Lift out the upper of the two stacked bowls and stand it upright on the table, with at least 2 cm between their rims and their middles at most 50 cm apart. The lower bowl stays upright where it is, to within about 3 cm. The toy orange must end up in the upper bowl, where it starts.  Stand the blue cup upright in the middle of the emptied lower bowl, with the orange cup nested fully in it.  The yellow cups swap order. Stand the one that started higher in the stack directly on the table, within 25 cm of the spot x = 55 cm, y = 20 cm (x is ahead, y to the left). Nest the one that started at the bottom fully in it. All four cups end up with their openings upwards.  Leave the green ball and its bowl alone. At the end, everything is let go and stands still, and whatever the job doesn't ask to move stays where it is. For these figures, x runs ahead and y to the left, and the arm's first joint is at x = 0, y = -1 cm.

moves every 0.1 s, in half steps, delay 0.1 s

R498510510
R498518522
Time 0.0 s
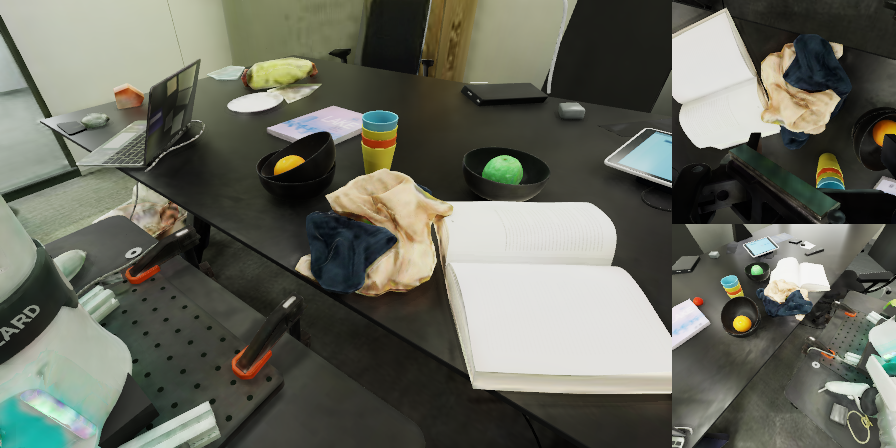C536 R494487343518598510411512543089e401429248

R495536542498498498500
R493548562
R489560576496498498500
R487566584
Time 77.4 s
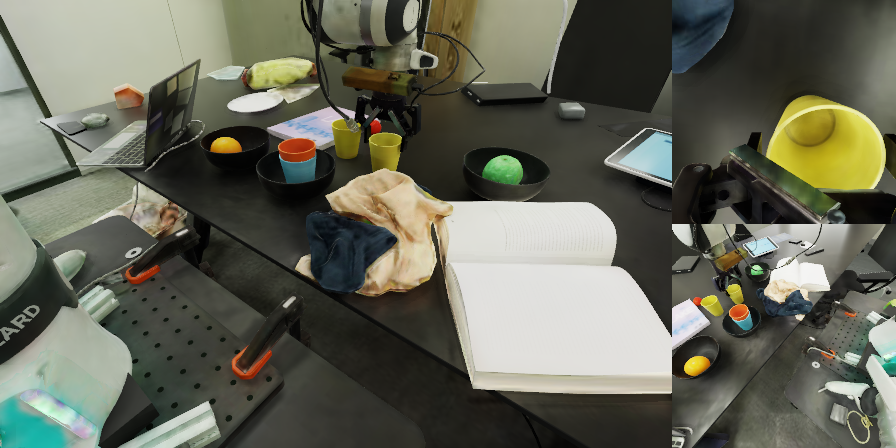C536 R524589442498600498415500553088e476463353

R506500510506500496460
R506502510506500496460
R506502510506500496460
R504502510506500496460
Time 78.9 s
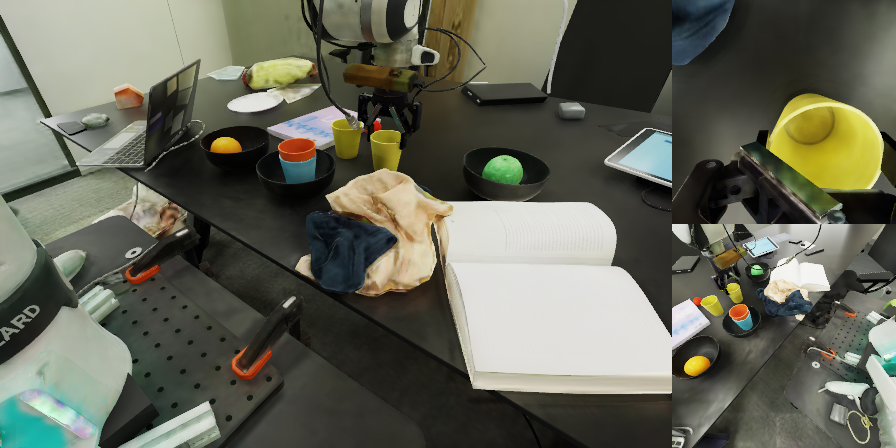C536 R525586443499600499415500553078e476462352

R490358490498500500490
R488340488502500498490
R468346503502496498490
R448358515502492500490
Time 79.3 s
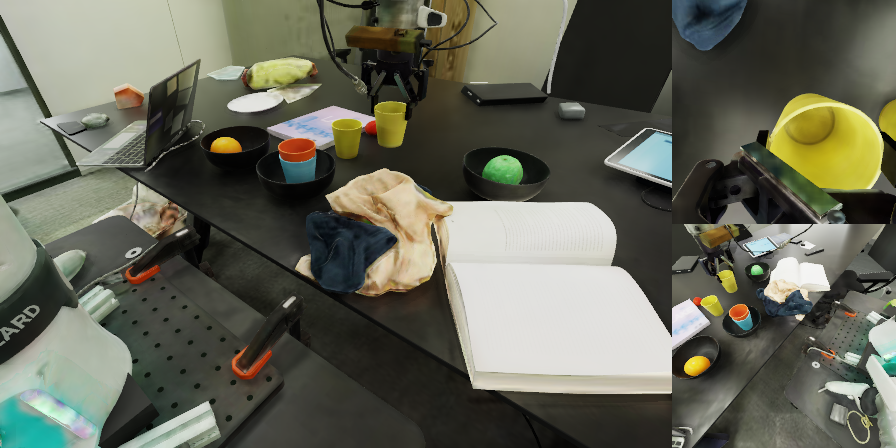C536 R526568445500600500415500553078e474454350

R430408531500490500490
R423454543498488500490
R423490553496486500490
R445504543496490500490
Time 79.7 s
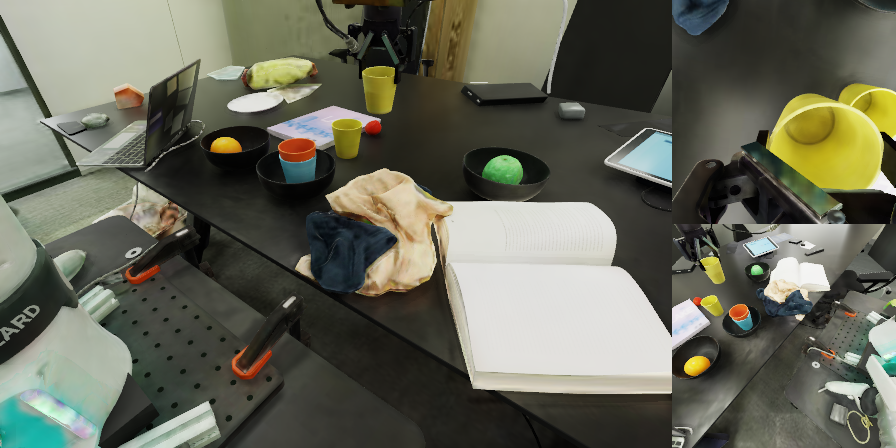C536 R518554451500600502412499548078e469448348

R453510551496490500490
R459512557498490500490
R459512561498490498490
R469510550498492498490
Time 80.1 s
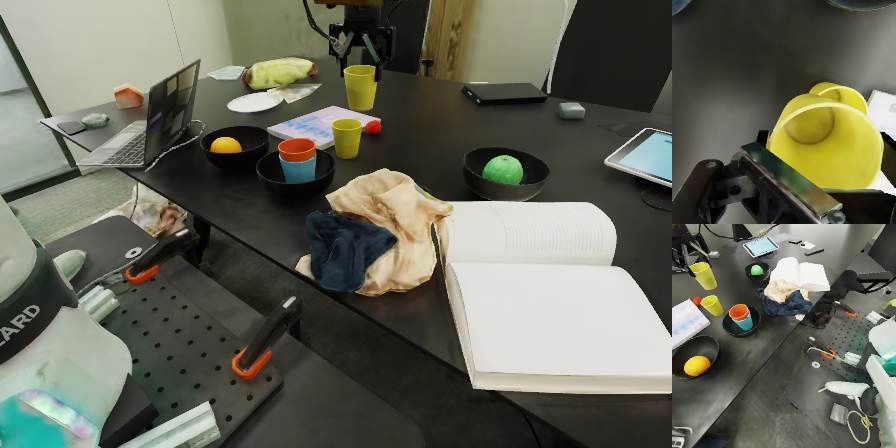C536 R509555459499600502410499543078e467451352

R477518540496492498490
R486524530496494496490
R492528524496496496490
R496528522498496496490
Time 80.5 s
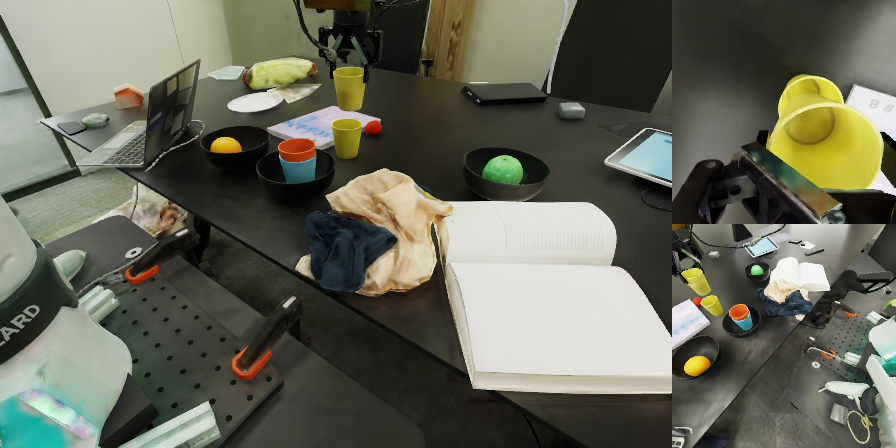C536 R504558465498600502408498540078e465456356

R498522516498496496490
R502516512498498496490
R506514508498498494490
R506514506498498494490
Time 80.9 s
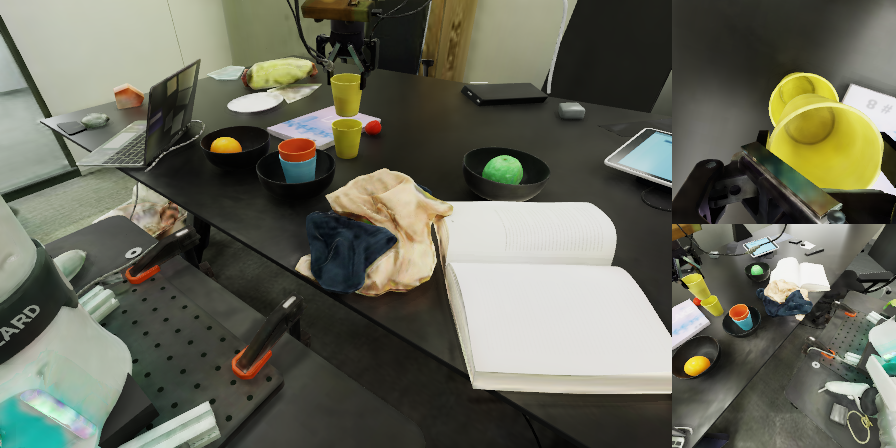C536 R502562467498600502408497539078e465460358

R506516504498498494490
R506518504
R508512504
R508506506
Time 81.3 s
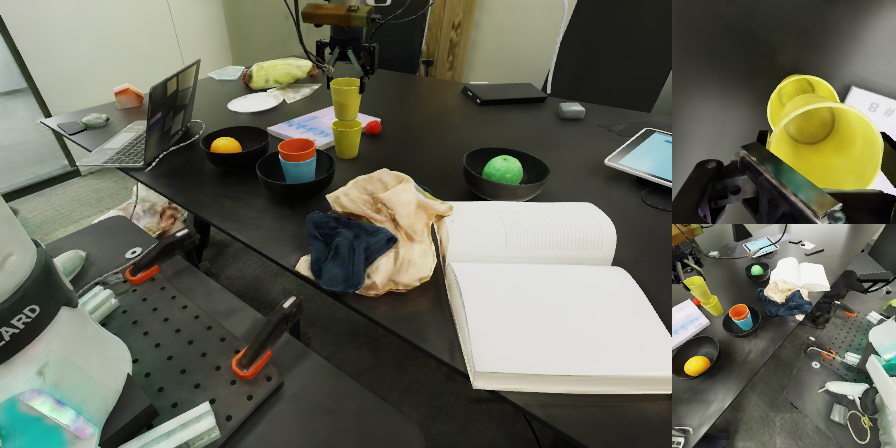C536 R502565467498600501408498538078e465462359

R510500506
R510498508
R510498506
R508500506
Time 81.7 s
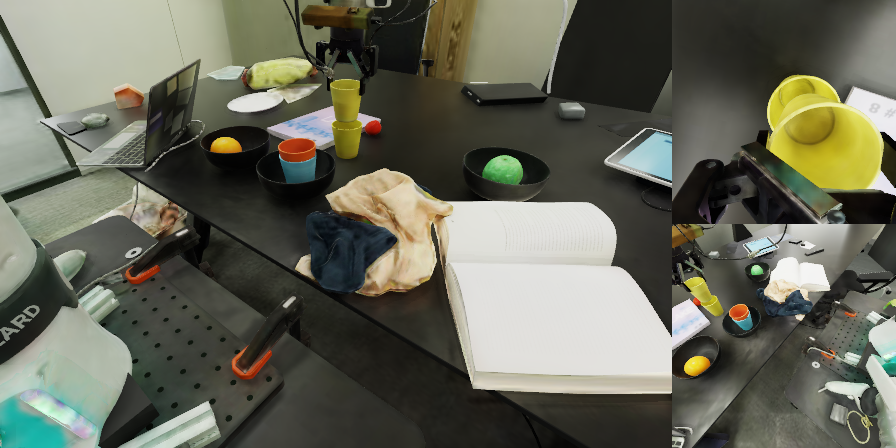C536 R502565467498600501408498538078e465462359

R508500504
R508500504
R508500504
R508500504
R508500504
R506500504
R504500506
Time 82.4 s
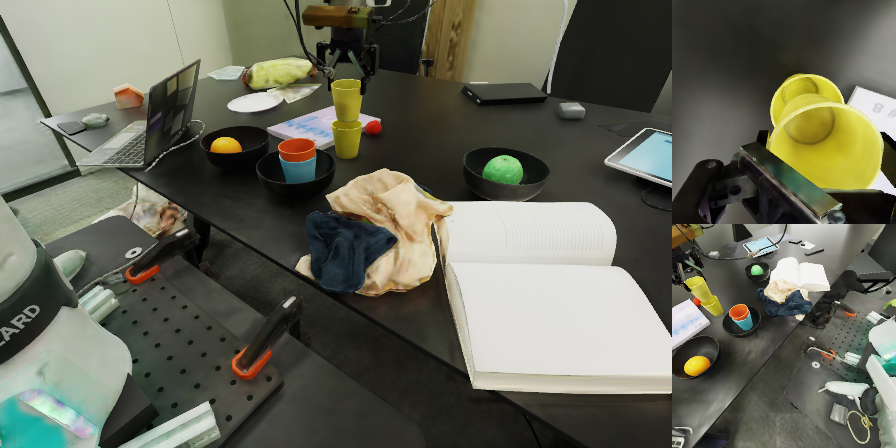C536 R502565467499600500407499537078e465462359

R502500504
hold
hold
hold
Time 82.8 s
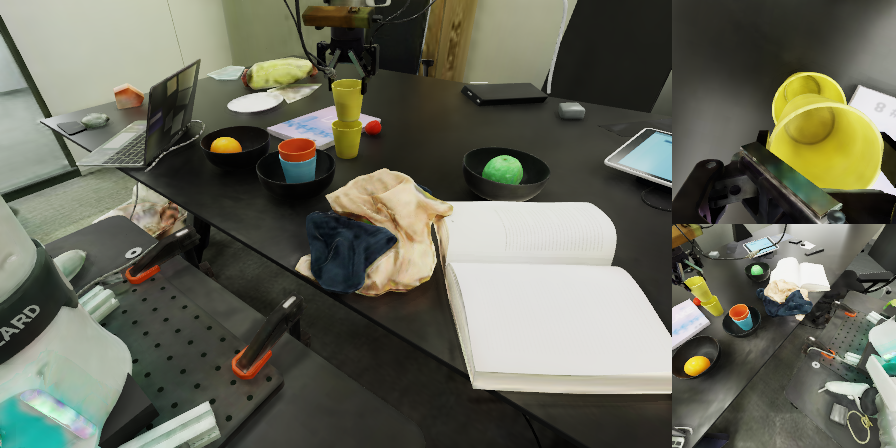C536 R503565467500600500407500537078e465463359

R500506502
R500512502
R500516502
R500518502
R500520504
R500518504
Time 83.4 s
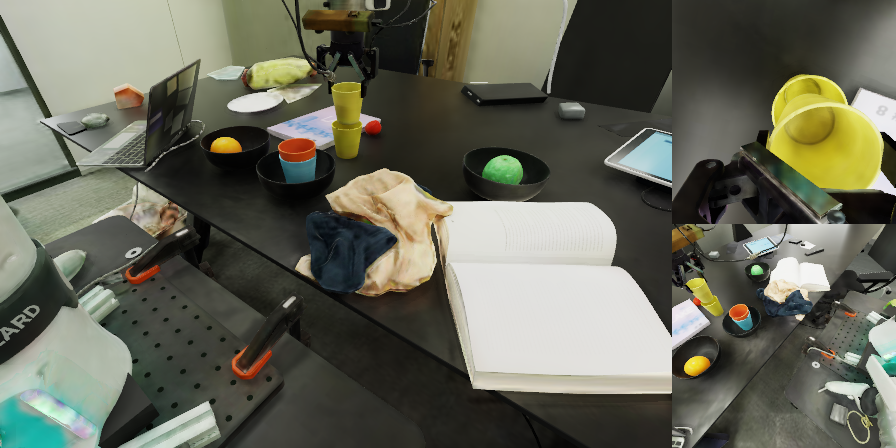C536 R503567467500600500407500536078e465464360

R500518504
R500518504
R502516504
R502518504
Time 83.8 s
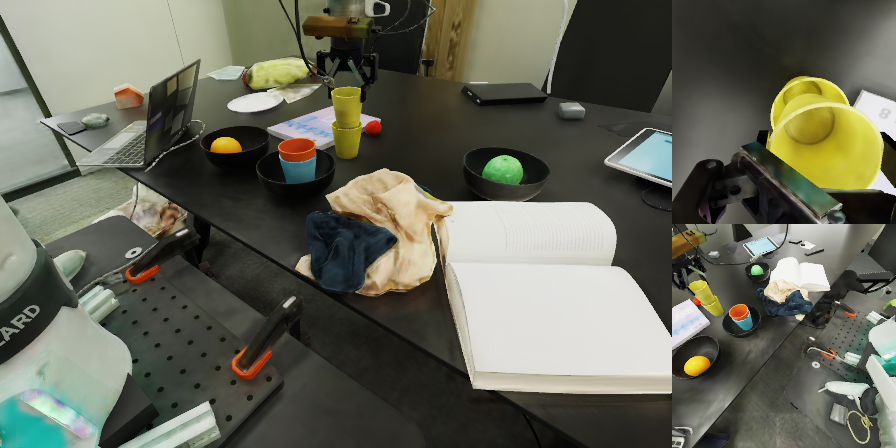C536 R502569467500600500407500536078e466465360

R502518502
R502518502
R502518502
R502518502
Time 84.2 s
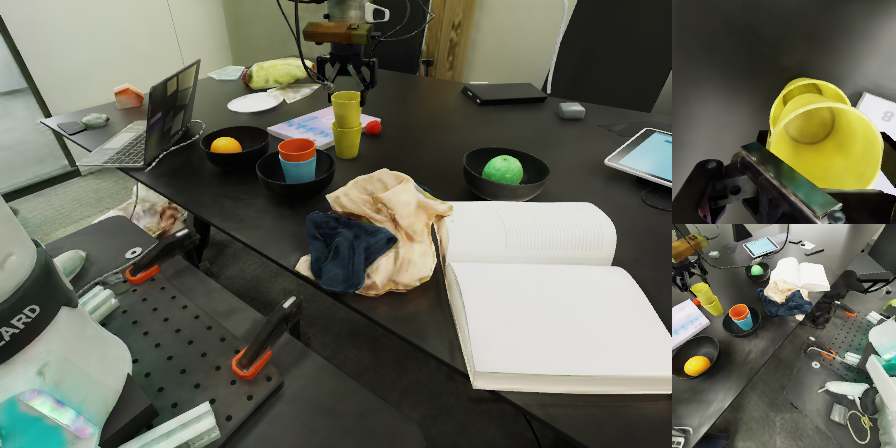C536 R502572467500600500407500536078e466466360

R502518502
R502518502
R502518502
R502518502
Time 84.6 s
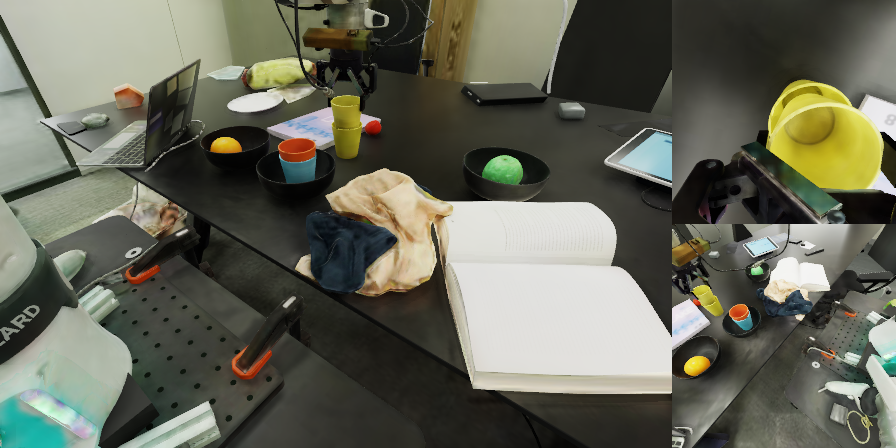C536 R502575467500600500407500536078e466467361

R504518502
R504518502
R504518502
R504518502
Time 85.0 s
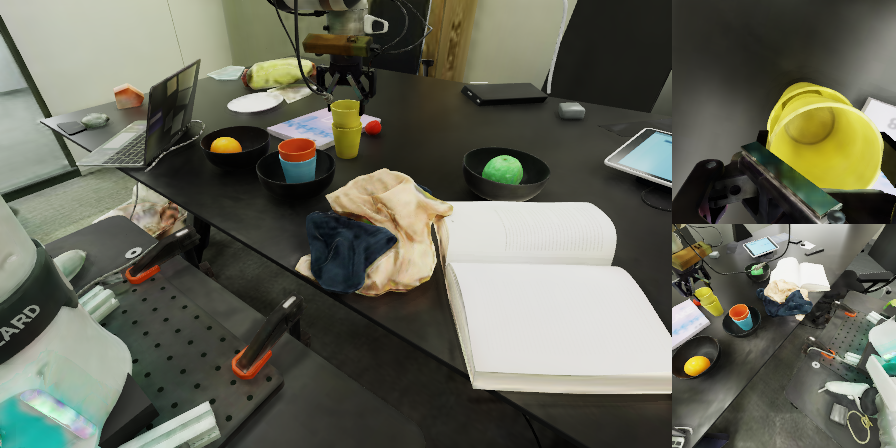C536 R502577467499600500407500536078e466468361

R504518502
R504518502
R504518502
R506518504
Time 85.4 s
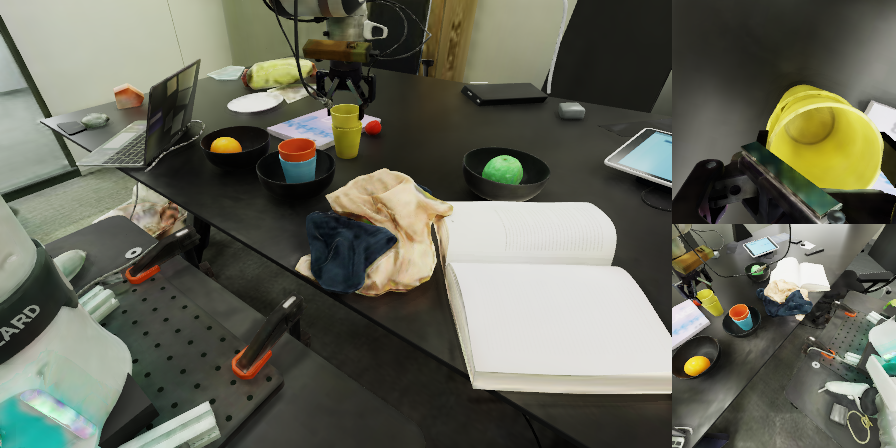C536 R502580467499600500407499536078e466470361

R506516504
R506516504
R506518504
R506518504
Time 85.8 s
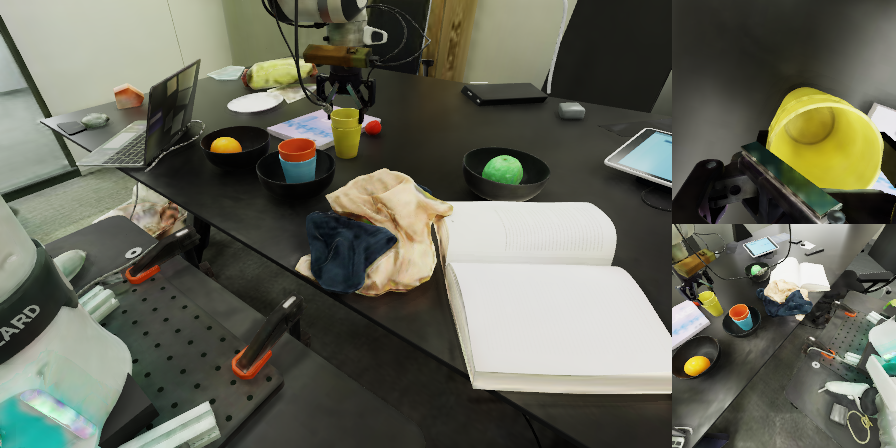C536 R501583467499600500407499536078e466471362

R506520504
R506520502
R506520502
R506524502
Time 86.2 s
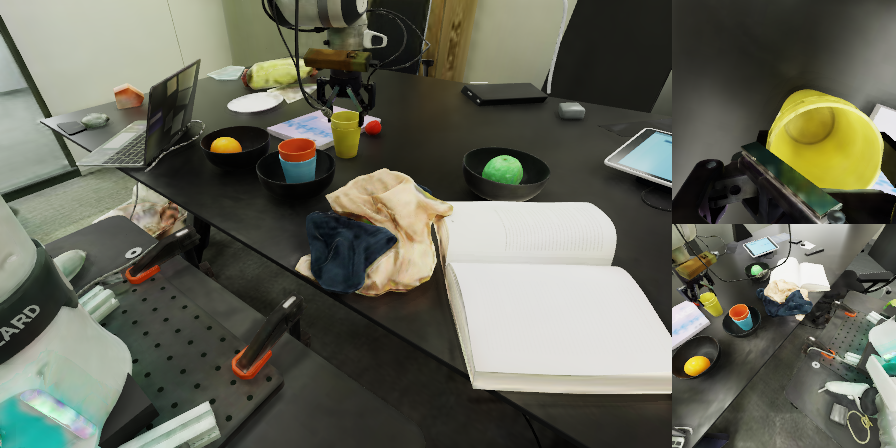C536 R502584467499600500407499536078e467472362

R506530502
R504530502
R500500500500500500490
hold
hold
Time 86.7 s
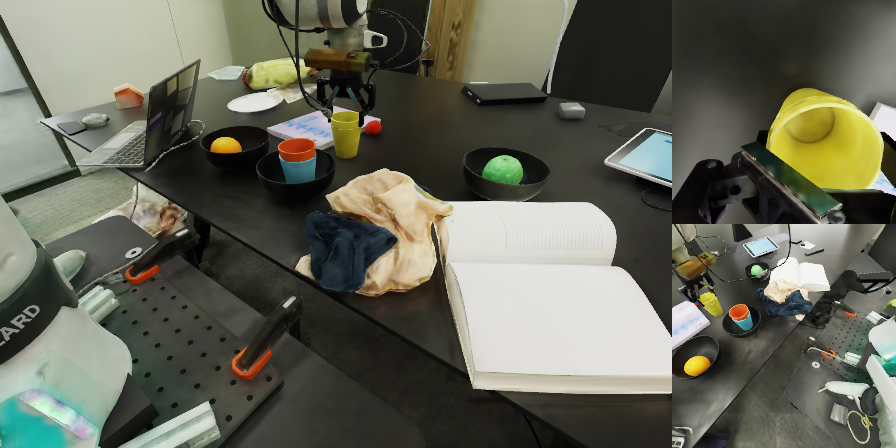C536 R502584467499600500407499536078e467473362

hold
R500500500500500500514
R500500500500500500510
R500500500500500500510
R500500500500500500506
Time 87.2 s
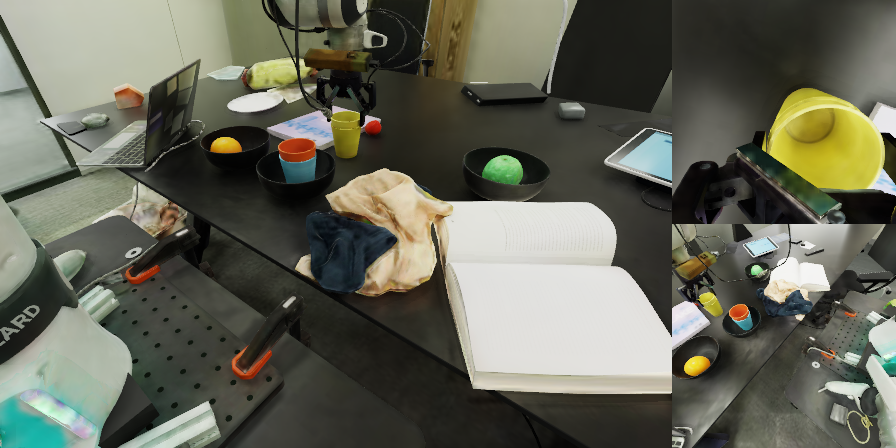C536 R502584467499600500407499536086e467473362

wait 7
R500488498
R500476498
R500454498
R500434496
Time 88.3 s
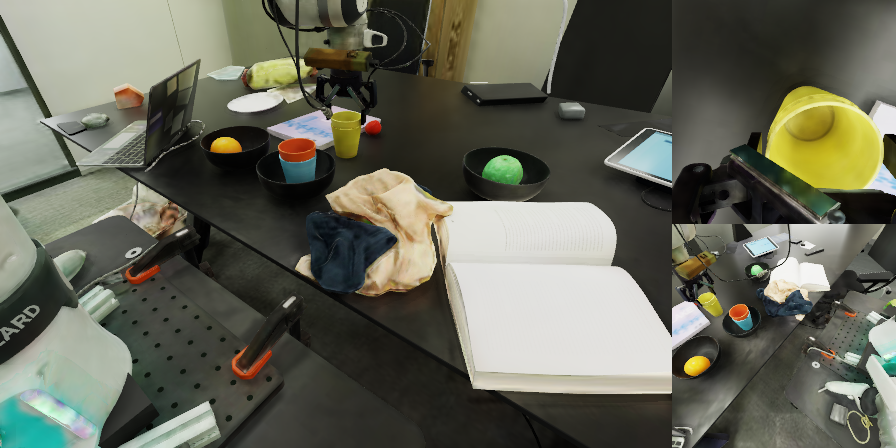C536 R502583468500600501407499536088e466472362

R498410492
R494394486
R490392482
R488398478494500504500
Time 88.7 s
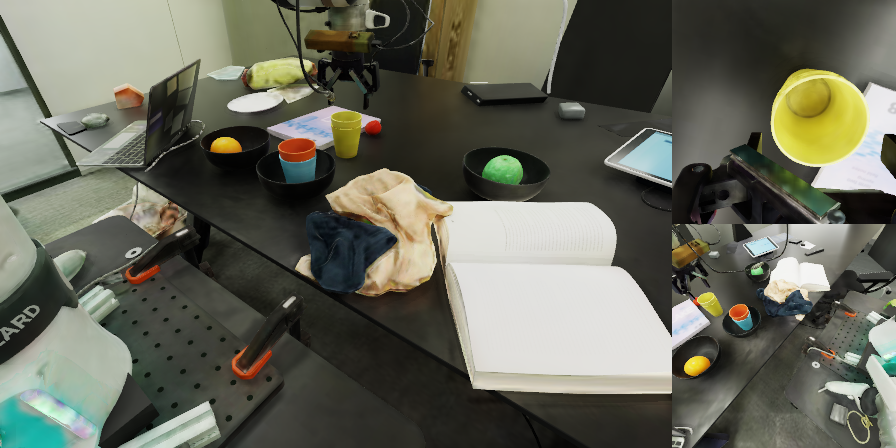C536 R503573470501600503407500536088e466468361

R484418476494500504500
R484436476494500506500
R484462474494500506500
R484478476494500506500
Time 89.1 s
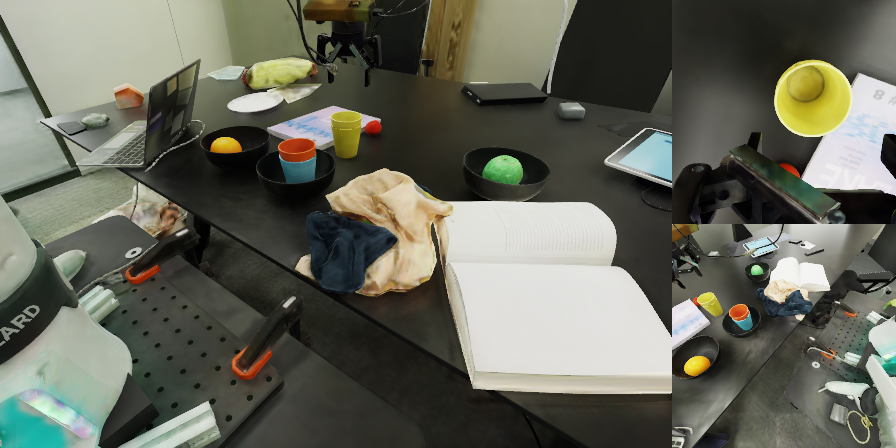C536 R504561470502600502407501536088e465463359

R484488476496500506500
R484492478496500506500
R484492478496500506500
R486492478496500506500
R486492478496500506500
R486492478496500506500
R486492478496500506500
R486492478496500504500
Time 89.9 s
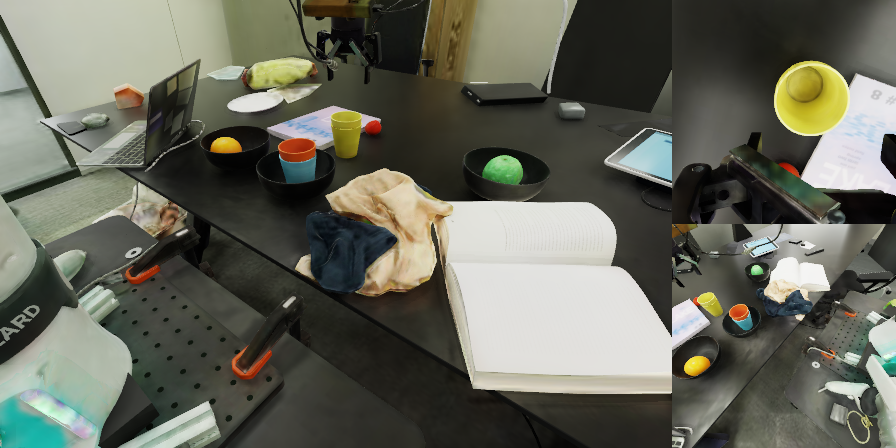C536 R503560470501600502407500537088e465462359

R488490478
R492490482
R494490486
R496494488
